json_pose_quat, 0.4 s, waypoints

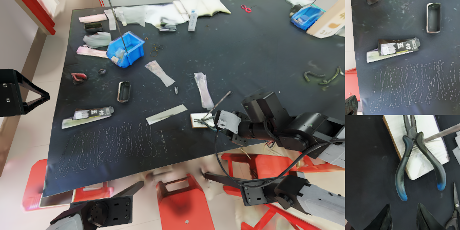R 238 -167 86, 31 23 -92, 89 -42 19, 26. L 274 358 326, 49 1 -87, 1 -100 -1, 98. Camera 125 76 539, 38 -9 -92, -10 -99 5
{"right": {"position": [0.238, -0.167, 0.086], "rotation": [0.010, -0.821, -0.537, -0.194], "gripper": 0.026}, "left": {"position": [0.274, 0.358, 0.326], "rotation": [0.006, -0.967, -0.006, -0.254], "gripper": 0.098}}

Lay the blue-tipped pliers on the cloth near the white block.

{"right": {"position": [0.248, -0.158, 0.037], "rotation": [0.009, -0.824, -0.533, -0.193]}, "left": {"position": [0.274, 0.358, 0.327]}}
